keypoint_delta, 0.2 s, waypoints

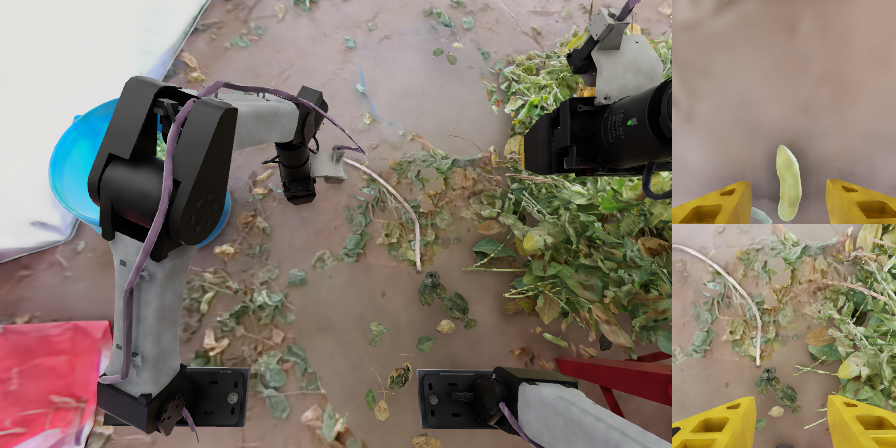R 249 305 200, -1 93 36, 100 1 3, 37. L -78 629 322, -1 100 -1, 21 0 -98, 37. Camera 648, 0 93 35, 100 0 0

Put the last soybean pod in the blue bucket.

R499500499497500502506500502 L499500500496500528508500472
